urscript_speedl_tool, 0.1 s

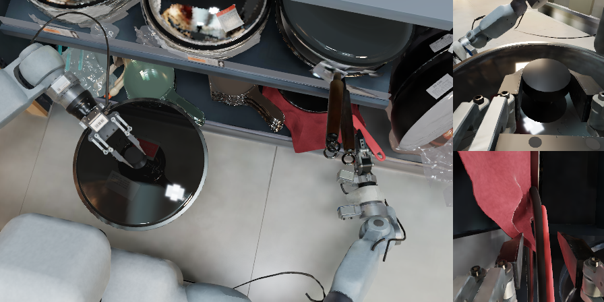R 380 1401 389, -8 9 99, -6 -99 9, 35. L -210 1142 261, 70 29 -66, -69 4 -72, 40. Camera 1524, 0 97 24, 100 0 0

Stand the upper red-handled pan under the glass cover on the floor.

speedl(in_tool([0.004, 0.001, 0.110, 0.00, 0.04, -0.02]), a=5) # right
rq_move(168) # right
speedl(in_tool([0.000, 0.000, 0.000, 0.00, 0.00, 0.00]), a=5) # left
rq_move(255) # left
